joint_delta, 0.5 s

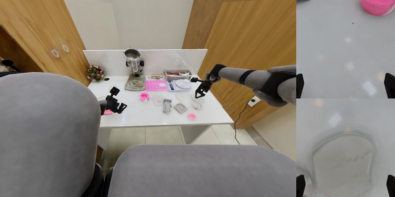R joints -60 36 -59 -53 15 39 -58, 587 -341 51, 9 11 -99, 76 -65 0, 89. L joints -43 81 -72 -112 60 -1 -3, 472 250 65, 65 -41 -64, -54 -84 -2, 88. Torso joints 560. Base. Camera 67 61 534, 70 0 -72, 0 -100 0

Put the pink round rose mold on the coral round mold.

R500500500500500500500501 L465379543552463628433501 B500500500
